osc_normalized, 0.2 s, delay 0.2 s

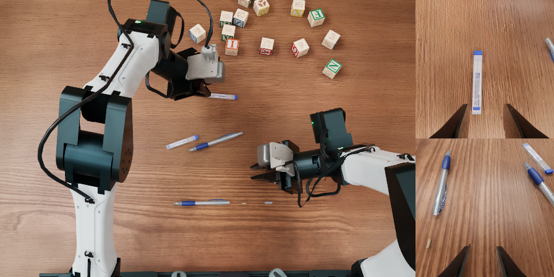R 236 -58 43, 0 84 -55, 100 -1 -2, 21. L 428 50 62, -5 -62 -78, -100 8 1, 29. Camera 30 54 898, 32 -1 -95, -1 -100 0

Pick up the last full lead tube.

[-0.009, -0.001, -0.005, -0.005, 0.002, -0.001, 0.54, 0.027, -0.014, -0.030, 0.000, 0.000, 0.000, 0.35]
